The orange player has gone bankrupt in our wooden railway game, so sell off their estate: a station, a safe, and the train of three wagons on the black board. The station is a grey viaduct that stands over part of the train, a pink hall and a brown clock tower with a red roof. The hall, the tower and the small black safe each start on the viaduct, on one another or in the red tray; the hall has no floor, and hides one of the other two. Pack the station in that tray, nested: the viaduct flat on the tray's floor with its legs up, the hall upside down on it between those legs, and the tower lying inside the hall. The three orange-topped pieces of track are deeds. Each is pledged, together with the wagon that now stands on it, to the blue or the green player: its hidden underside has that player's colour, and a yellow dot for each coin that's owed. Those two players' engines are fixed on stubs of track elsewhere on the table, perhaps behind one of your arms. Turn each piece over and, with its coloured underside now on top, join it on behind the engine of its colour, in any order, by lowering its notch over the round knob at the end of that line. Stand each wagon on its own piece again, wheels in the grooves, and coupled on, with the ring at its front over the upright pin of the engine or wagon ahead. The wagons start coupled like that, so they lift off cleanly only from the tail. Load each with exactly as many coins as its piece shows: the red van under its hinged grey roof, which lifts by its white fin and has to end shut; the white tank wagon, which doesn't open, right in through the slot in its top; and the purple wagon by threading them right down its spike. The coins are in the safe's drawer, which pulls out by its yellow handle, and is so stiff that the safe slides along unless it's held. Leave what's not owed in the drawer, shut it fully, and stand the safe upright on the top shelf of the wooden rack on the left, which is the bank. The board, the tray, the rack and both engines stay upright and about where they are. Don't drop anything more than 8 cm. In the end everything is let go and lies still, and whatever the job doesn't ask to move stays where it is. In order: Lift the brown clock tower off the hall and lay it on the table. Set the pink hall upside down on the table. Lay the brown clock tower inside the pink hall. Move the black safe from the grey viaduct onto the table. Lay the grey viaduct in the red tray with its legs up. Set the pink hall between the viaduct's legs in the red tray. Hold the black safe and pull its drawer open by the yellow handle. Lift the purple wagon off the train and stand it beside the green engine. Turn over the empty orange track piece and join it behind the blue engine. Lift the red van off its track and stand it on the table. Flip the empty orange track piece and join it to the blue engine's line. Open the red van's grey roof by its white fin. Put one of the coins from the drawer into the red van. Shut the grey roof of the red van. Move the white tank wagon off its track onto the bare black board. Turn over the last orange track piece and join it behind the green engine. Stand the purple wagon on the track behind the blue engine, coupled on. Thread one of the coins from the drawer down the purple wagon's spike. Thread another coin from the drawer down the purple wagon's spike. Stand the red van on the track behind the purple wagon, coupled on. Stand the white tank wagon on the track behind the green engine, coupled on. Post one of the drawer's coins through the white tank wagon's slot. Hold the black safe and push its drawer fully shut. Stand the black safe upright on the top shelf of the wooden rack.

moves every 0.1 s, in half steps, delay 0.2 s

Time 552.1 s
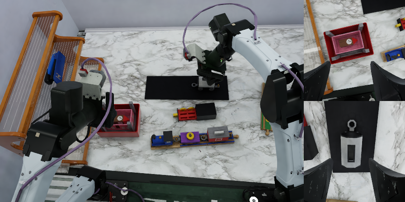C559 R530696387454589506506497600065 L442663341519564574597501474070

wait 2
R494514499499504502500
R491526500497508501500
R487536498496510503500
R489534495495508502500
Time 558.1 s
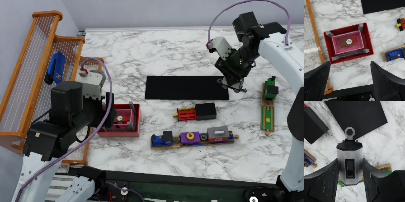C559 R553685372472593523565501576040 L442663341519564574597501474070

R616466429521618495490
R612476429526618497490
R608486429530618499490
R597498437531610500490
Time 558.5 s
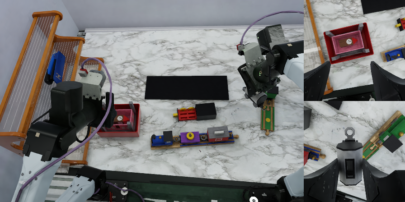C559 R567684357491593534594497533040 L442663341519564574597501474070

R584508448532600498490
R559526480526570497490
R541542507518544496490
R528524525516524495490
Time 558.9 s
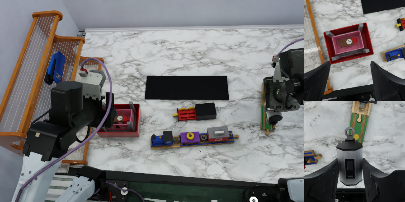C559 R579689344509591541599497486040 L442663341519564574597501474070

R520504530514516494490
R514484530516510495490
R510480525515506496490
R511482519511504496490
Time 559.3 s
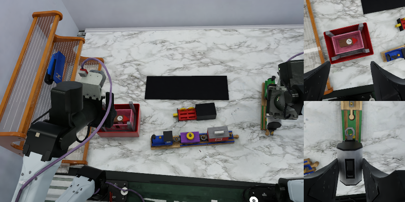C559 R579695344511590541598498479040 L442663341519564574597501474070

R512482515511504496490
R511482514509504496490
R511482514509504496490
R511482514509504496490
